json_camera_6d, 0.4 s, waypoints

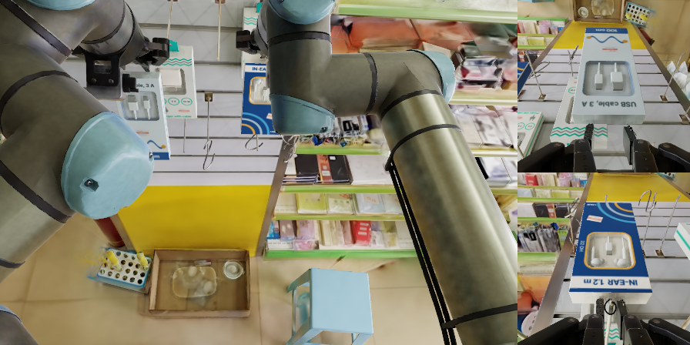R 19 -227 708, -10 -9 99, -99 0 -10, 15. L -205 -181 621, -11 -2 99, -99 0 -11, 34. Camera 2081, 9 -52 -85
{"right": {"position": [0.019, -0.227, 0.708], "rotation": [-0.012, 0.996, 0.094, -0.995, -0.002, -0.103], "gripper": 0.015}, "left": {"position": [-0.205, -0.181, 0.621], "rotation": [-0.003, 1.000, 0.017, -0.994, -0.001, -0.107], "gripper": 0.034}}

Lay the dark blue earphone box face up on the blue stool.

{"right": {"position": [0.026, -0.199, 0.668], "rotation": [-0.007, 1.000, 0.024, -0.994, -0.005, -0.109], "gripper": 0.000}, "left": {"position": [-0.205, -0.181, 0.621], "rotation": [-0.003, 1.000, 0.018, -0.994, -0.001, -0.107], "gripper": 0.000}}
